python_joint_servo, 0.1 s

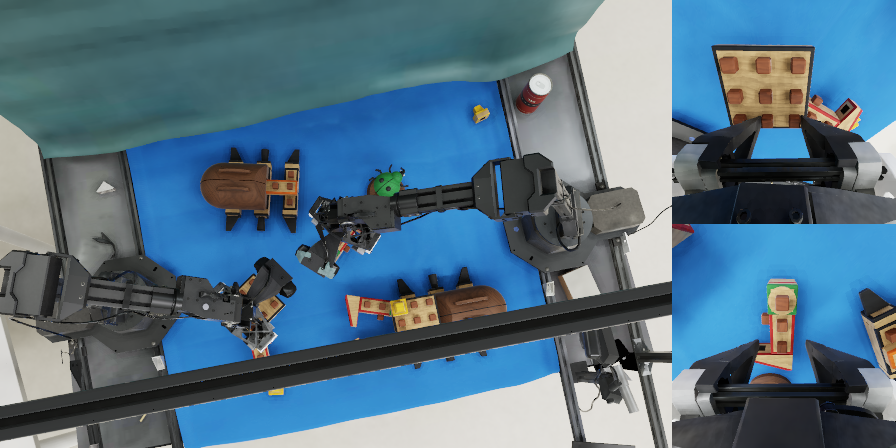R joints -10 25 -1 0 62 -47, 66 -15 60, 2 0 -100, 69 73 2, 56. L joints -16 -11 40 -5 60 -49, -89 219 104, -3 2 -100, -81 -59 1, 45. Camera -193 47 1399, 20 -3 -98, -18 -98 0
right.servo_j([-0.171, 0.437, -0.011, -0.004, 1.079, -0.824])
right.gripper.move(0.056)
left.servo_j([-0.283, -0.193, 0.701, -0.084, 1.046, -0.863])
left.gripper.move(0.045)

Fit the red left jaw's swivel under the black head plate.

right.servo_j([-0.175, 0.432, -0.008, 0.005, 1.063, -0.834])
left.servo_j([-0.278, -0.206, 0.701, -0.084, 1.040, -0.866])
left.gripper.move(0.000)
